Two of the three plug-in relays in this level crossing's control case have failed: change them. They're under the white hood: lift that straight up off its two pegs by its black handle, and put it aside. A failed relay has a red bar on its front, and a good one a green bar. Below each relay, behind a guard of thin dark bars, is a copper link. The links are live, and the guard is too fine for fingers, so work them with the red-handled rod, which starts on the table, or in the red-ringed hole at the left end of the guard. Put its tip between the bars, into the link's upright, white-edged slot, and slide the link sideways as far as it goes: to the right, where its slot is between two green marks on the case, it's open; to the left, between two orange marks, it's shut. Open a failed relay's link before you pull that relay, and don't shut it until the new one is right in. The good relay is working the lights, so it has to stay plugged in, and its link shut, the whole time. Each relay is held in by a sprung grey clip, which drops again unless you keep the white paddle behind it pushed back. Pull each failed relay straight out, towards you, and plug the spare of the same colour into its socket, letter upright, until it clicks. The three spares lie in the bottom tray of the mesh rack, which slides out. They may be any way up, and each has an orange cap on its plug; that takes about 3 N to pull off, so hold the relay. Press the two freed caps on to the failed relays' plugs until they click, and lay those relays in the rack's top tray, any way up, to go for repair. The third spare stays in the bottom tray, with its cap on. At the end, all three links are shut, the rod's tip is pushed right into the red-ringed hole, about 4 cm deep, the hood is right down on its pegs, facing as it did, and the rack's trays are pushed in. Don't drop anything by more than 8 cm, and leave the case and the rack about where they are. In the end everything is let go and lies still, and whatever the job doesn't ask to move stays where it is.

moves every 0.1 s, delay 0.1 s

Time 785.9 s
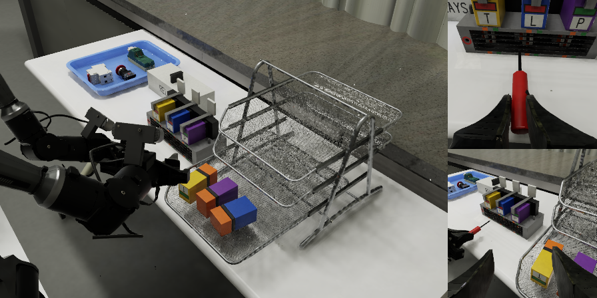C537 R471628411518530594598500481054 L443667465566547559568497427015

R502502500 L511504496503507501490
L510503494502506501490
L509503494502506501490
R502502500 L509503494502506501490
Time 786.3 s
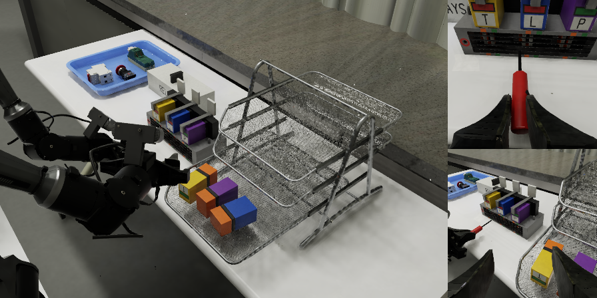C537 R471628411518530594598500481054 L444668466566547559568497426015

R502502500 L508503495502506501490
R501501499 L508503495503506501490
L508503495503506501490
L508503495503506501490
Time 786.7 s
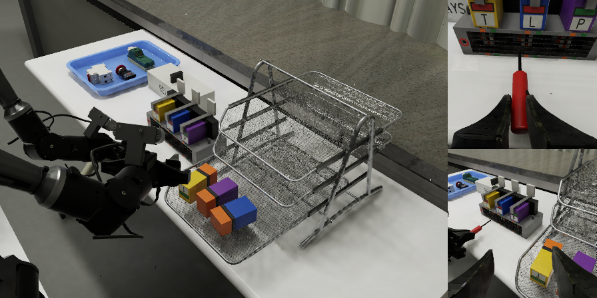C537 R472629411519531593598500480054 L444668466566547559568497426015

L508503495503506501490
L508503495503506501490
L507502495502505501490
L505501496501504500490
L503500498
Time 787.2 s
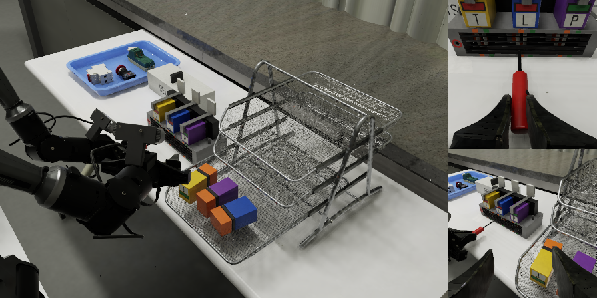C537 R472629411519531593598500480054 L446668465568547557565499424015

hold
hold
hold
hold
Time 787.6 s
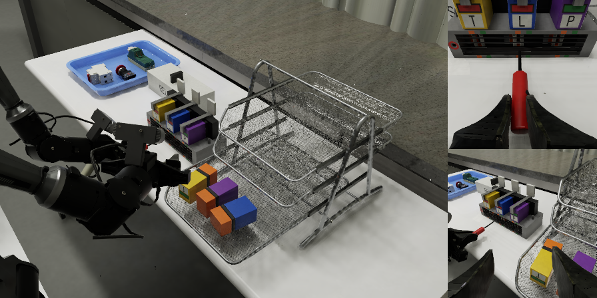C537 R472629411519531593598500480054 L446668465569546556564499423015

L502501501
L504501503
L506501505
L507499505
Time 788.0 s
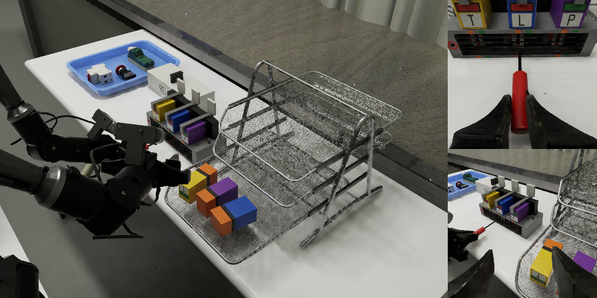C537 R472629411519531593598500480054 L447669465569547556563499423015

L508498505
L508498505
L508499505
L508499504
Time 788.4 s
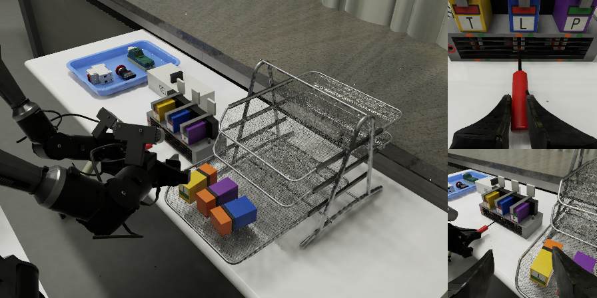C537 R472629411519531593598500480054 L449669467569547556564498423015

L508499504
L508498504
L508498505
L506497503
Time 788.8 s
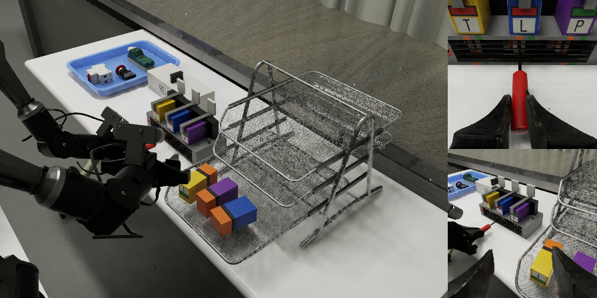C537 R472629411519531593598500480054 L451669469568547556564498423015

L504497501
L503496499
L502496499
L502496499
L502496499
L502497499
L502496499
L502497499
L502497499
L502497499
L502497499
L502497499
L502497500
L501497500
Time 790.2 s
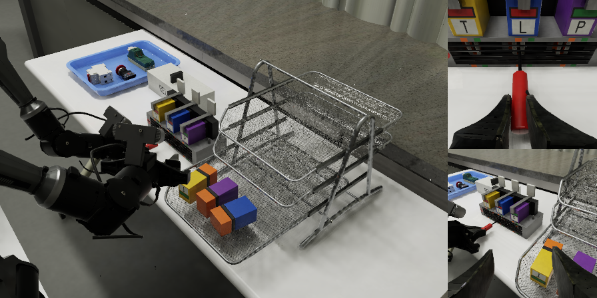C537 R472629411519531593598500480054 L452670470568547556563499423015

L501497500
L501497500
L501497500
L501497500
L501497500
L501497500
L501497500
L501498500
L501498500
L501497500
L503498502
L505498504
L506498505
L507498506
L507498506
L507498506
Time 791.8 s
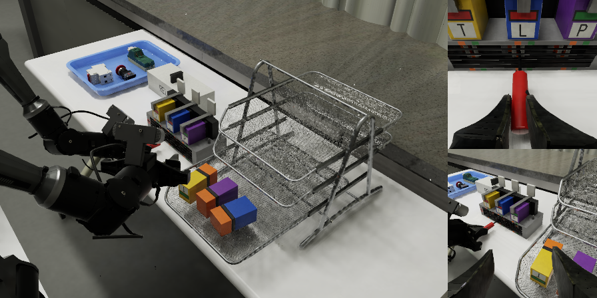C537 R472629411519531593598500480054 L454669471569547555563499423015

L505498504
L503498502
L502499501
L501499500
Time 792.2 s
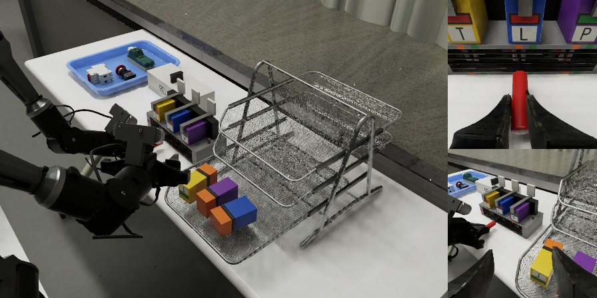C537 R472629411519531593598500480054 L455670472568547555563499423015

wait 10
L501499496501500502490
L502499492502501505490
L505499488502501504490
L508500483500501503490
L510500479
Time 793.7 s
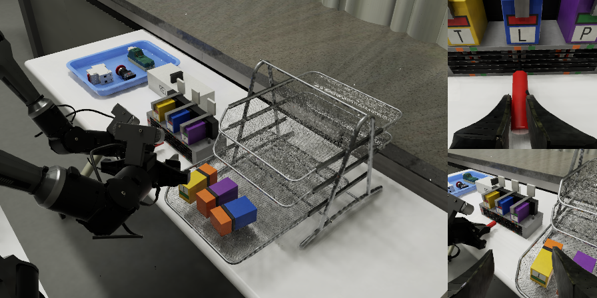C537 R472629411519531593598500480054 L456669472566548557565502424015

L510499477
L509500477
L508500477500503501490
L506500479500504501490
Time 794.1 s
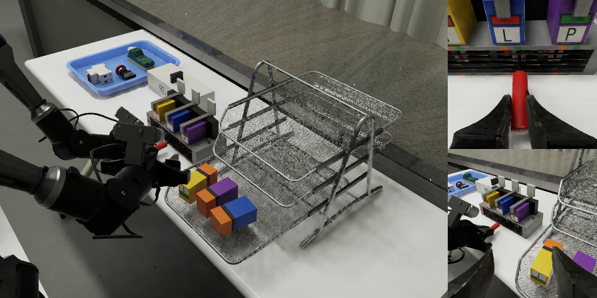C537 R472629411519531593598500480054 L458669469565548559567502425015

L505500480499505501490
L505499481499506501490
L505499481499507501490
L499500488499507501490
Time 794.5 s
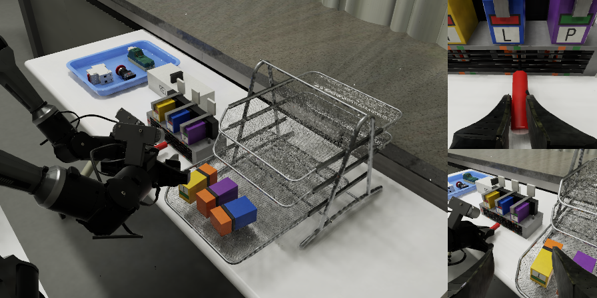C537 R472629411519531593598500480054 L458669468564548561568502427015

L494500495499507501490
L485501489499507501490
L478502484498505501490
L470502481497503501490
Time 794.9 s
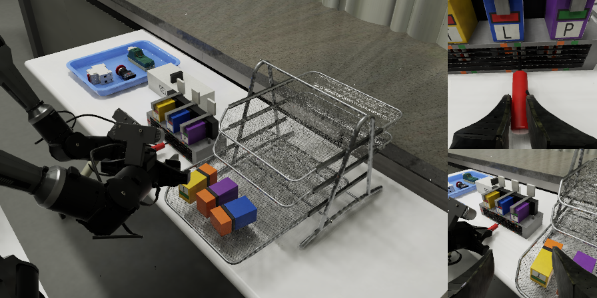C537 R472629411519531593598500480054 L456670467566547558564504423015

L465502481
L463502499
L464502516
L467502527
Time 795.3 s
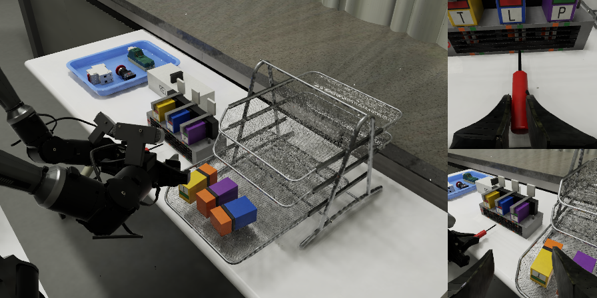C537 R472629411519531593598500480054 L446669463568549555562503421015

L472502530
L477503527
L480503523
L483504520
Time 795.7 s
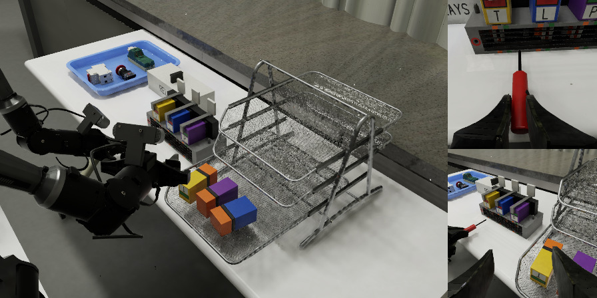C537 R472629411519531593598500480054 L438669471568548555561502421015

L485504517
L488504512
L492504510
L496504510
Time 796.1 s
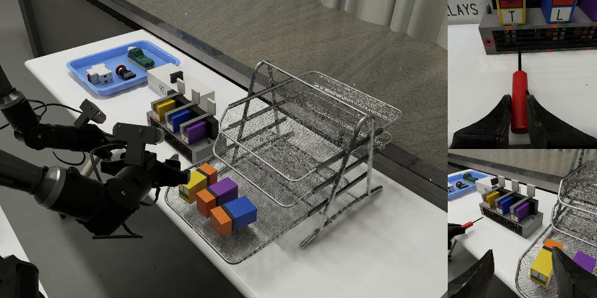C537 R472629411519531593598500480054 L436668475569548554561502421015

L498505511501497501490
L499505511
L501506510
L500507509500498502490
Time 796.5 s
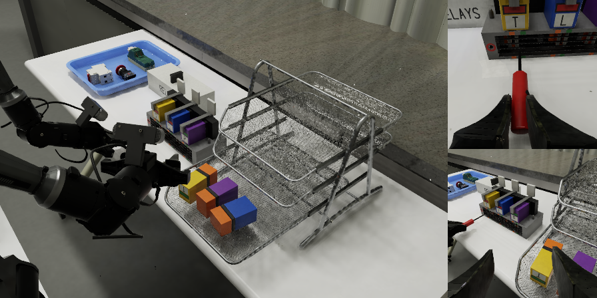C537 R472629411519531593598500480054 L437668477569547554561502421015

L497508507500498503490
L495509505500498503490
L495510504499498503490
L494510503499498503490
